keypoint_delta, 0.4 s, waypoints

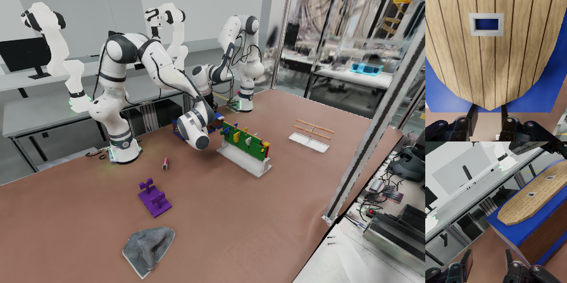R -183 626 1016, -40 34 85, 84 51 19, 44. L 10 654 1343, 31 91 27, -66 0 75, 30. Camera 775, 0 58 82, 100 0 0

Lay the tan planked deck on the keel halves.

R500500500496498499504502501 L486499488486509481480509488
